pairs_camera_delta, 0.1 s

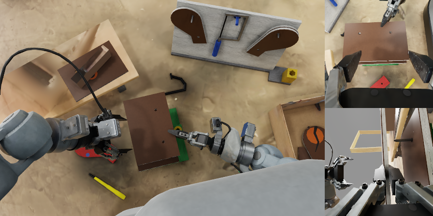R 26 72 1011, -96 -28 7, 0 23 97, 8. L -93 71 902, 60 6 80, 21 95 -22, 79. Camera 1191, 0 -23 -97

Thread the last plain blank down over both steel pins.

R: position x=-1 y=+12 z=-2 rotation rx=-0.2 ry=-0.2 rz=-0.3 grip=-8 | L: position x=+0 y=+0 z=+0 rotation rx=-0.1 ry=+0.0 rz=+0.1 grip=+1
